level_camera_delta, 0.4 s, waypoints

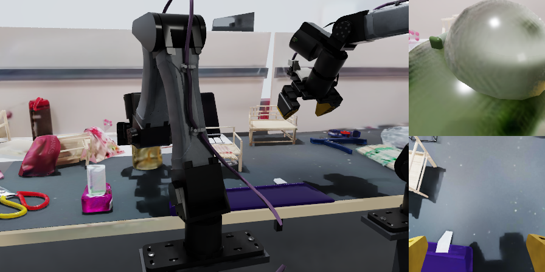R 254 163 873, -17 82 55, 94 -3 34, 92. L -167 239 955, -9 22 97, 100 -1 10, 93. Camera 339, 0 25 97, 100 0 0

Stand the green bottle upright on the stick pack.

R506480502507494506501 L500500500500500500500
